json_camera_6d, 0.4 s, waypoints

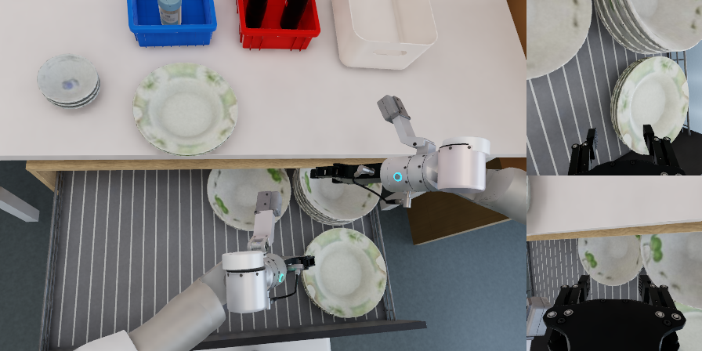R 124 2 743, -62 5 79, 78 16 60, 55. L 63 177 802, 35 10 93, 94 -9 -34, 56. Camera 728, 17 -32 -93
{"right": {"position": [0.124, 0.002, 0.743], "rotation": [0.100, -0.985, 0.138, 0.780, 0.164, 0.604], "gripper": 0.055}, "left": {"position": [0.063, 0.177, 0.802], "rotation": [-0.051, -0.991, 0.123, 0.936, -0.090, -0.340], "gripper": 0.056}}

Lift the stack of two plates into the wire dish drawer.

{"right": {"position": [0.096, -0.020, 0.738], "rotation": [0.112, -0.984, 0.135, 0.793, 0.171, 0.585], "gripper": 0.051}, "left": {"position": [0.018, 0.127, 0.767], "rotation": [-0.033, -0.992, 0.121, 0.945, -0.070, -0.319], "gripper": 0.055}}
